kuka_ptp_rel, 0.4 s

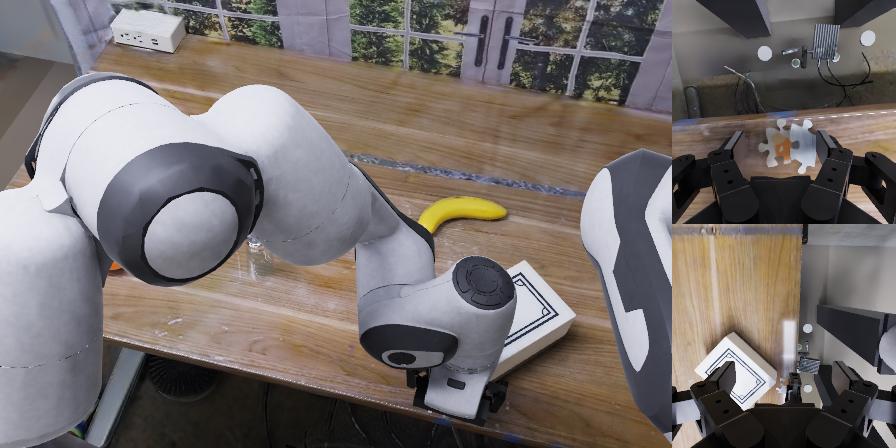R joints -4 -40 -6 -152 -5 112 38, 333 -314 318, 0 -1 -100, -100 0 0, 85. L joints -9 27 -36 -137 37 156 64, 312 -130 24, 0 -2 -100, 9 100 -2, 63. Camera -115 -61 1003, 58 14 -80, 23 -97 0

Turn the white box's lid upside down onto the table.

L: PTP_REL {A1 6.61, A2 -13.02, A3 -9.60, A4 -1.42, A5 -19.56, A6 -7.01, A7 -0.49}
L: GRIP(62.8)
